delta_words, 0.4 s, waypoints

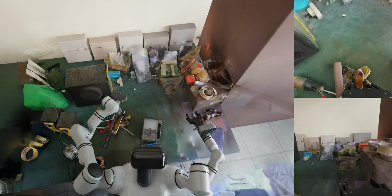R 320 1106 520, -28 28 92, 96 1 28, 64. L -163 1159 537, 8 97 24, 92 2 -40, 22. Camera 1243, 1 86 51, 100 -1 0

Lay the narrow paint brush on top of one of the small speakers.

L right 47 up 101 away 2 tipaway 0 close 22
